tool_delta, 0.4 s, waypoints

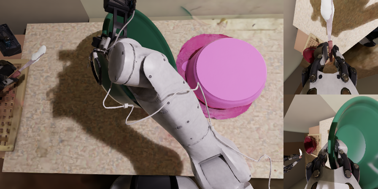R -140 532 301, -46 64 62, 83 55 4, 18. L -389 516 188, 11 97 21, 59 11 -80, 13. Camera 854, -6 97 25, 100 6 0

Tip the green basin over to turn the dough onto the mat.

R498497499500501497482 L500500500500500500487
